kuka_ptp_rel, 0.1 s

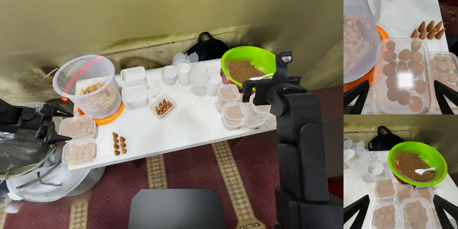R joints -1 10 -3 -116 -4 2 59, 548 -258 249, 85 -6 -52, 1 -99 12, 99. L joints 58 -61 -106 56 21 -44 39, 474 424 88, 17 -67 -72, -97 -24 -1, 99. Torso joints 0. Base. Camera 218 25 623, 50 0 -87, 0 -100 0

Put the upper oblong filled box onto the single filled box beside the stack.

L: PTP_REL {A1 -0.31, A2 0.50, A3 0.00, A4 -0.14, A5 0.06, A6 0.06, A7 -0.02}
L: GRIP(100.0)
